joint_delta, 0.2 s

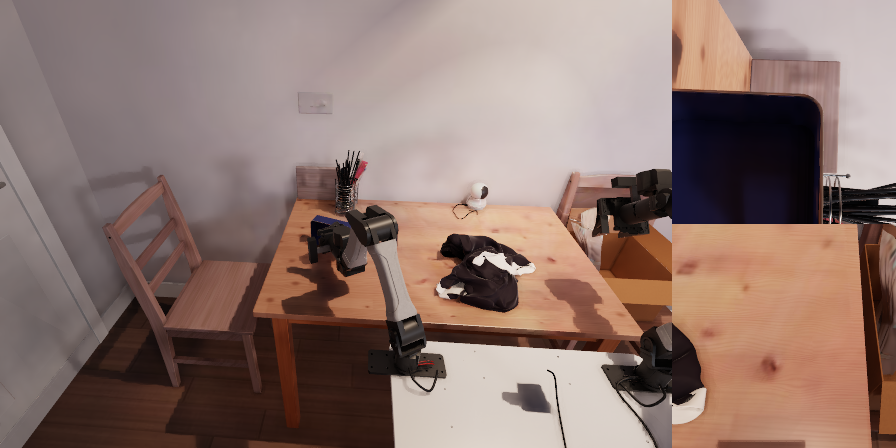R joints 1 73 71 -42 -1 -1, 335 -299 232, 72 2 -69, 3 -100 0, 74. L joints 29 130 57 69 4 -90, 516 523 93, 91 41 -8, 7 5 100, 36. Camera -601 446 852, 83 6 -55, 7 -100 0

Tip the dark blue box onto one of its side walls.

L500500503525500506499
